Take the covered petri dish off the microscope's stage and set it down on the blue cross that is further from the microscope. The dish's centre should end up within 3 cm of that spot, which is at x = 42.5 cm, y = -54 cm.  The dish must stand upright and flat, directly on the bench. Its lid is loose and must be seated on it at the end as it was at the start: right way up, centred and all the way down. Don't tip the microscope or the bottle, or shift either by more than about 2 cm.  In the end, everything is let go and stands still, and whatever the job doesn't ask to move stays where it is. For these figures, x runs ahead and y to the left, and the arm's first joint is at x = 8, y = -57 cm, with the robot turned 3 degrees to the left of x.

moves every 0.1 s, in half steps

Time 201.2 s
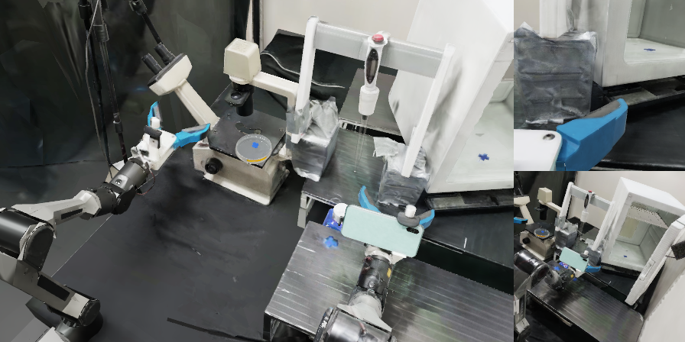C549 R582707412550504587586488451144

R484492493498498502500
R469484488496498504500
R445476485494494506495
R429466484496492508495
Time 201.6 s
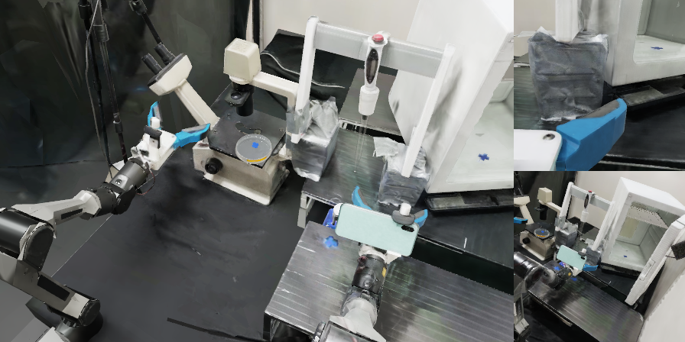C549 R576705410547508588588489453141

R423466484494490508500
R418474490494488508495
R416480498494488506495
R414484501494486504500
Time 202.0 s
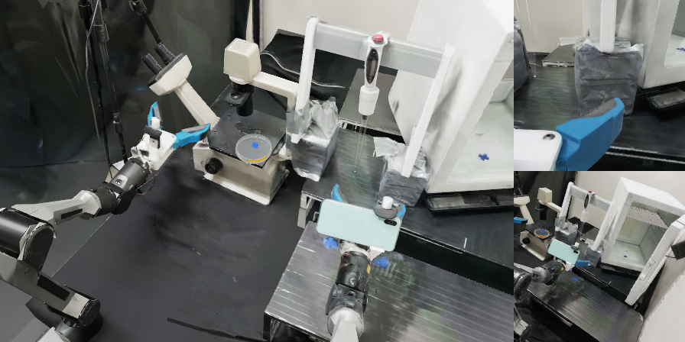C549 R562701409541513590591491460136

R440484501496490502500
R440482507498490502500
R429478512500488502500
R417476516502486502500
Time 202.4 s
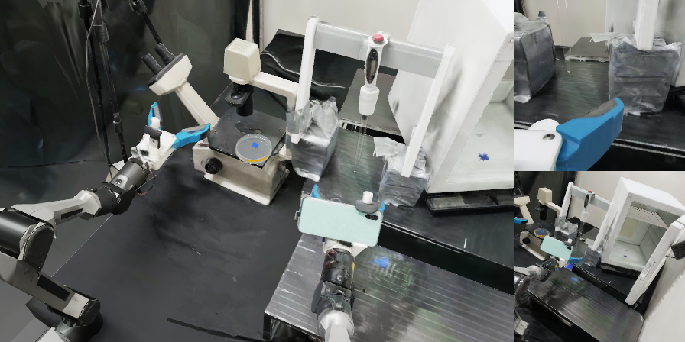C549 R550701410534517593594492467136

R441478511502490500500
R439480511502488500493
R429480514502486500493
R417480516502484500500
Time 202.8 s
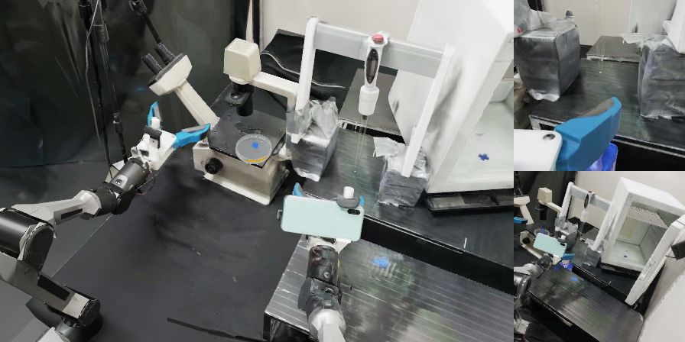C549 R538701412527518595596492475130

R437480511502488500500
R437484511502488500500
R429488514502486500500
R417488516502484500500
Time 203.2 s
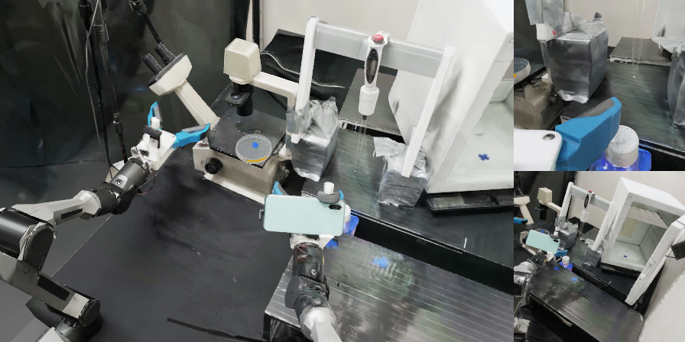C549 R526700414518518597598492483130

R437488513502490500500
R439486517502490500493
R435484523504490500493
R423484526504488500500
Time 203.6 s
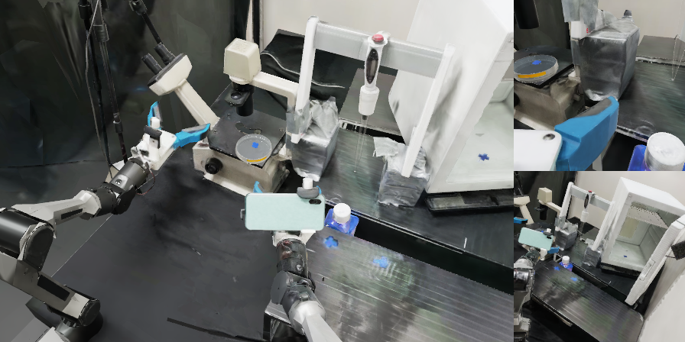C549 R516701416512519597599492489123

R443484519504492498500
R446486527504492500500
R448486537506494500500
R446486541506494500500
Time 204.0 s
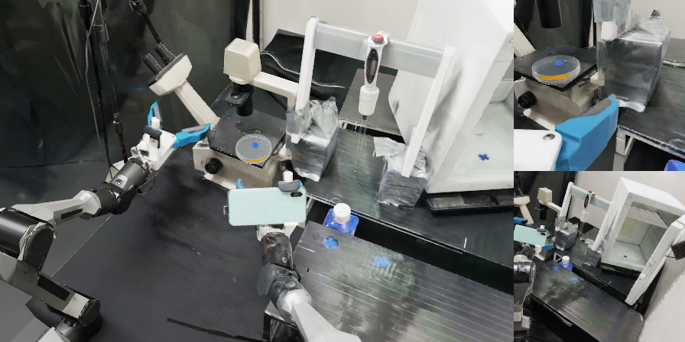C549 R504701421506520598600491496123

R452484534506494500500
R466484532
R478484533
R484484531
